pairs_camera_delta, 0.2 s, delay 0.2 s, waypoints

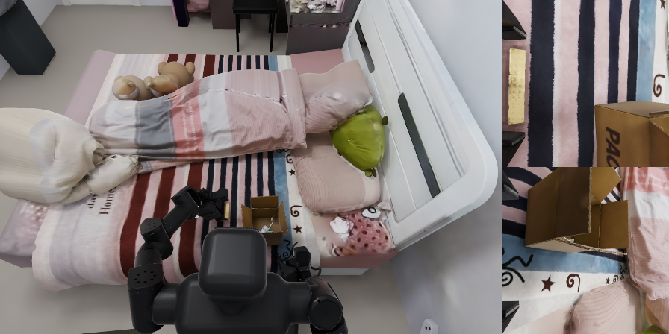R 174 367 1229, -16 -38 91, 98 -13 11, 105. L -117 229 1463, 63 42 65, 1 83 -55, 104. Camera 1360, 1 -55 -83

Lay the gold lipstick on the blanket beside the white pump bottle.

L: position x=-27 y=-43 z=-65 rotation rx=+0.1 ry=+0.0 rz=-0.4 grip=-1
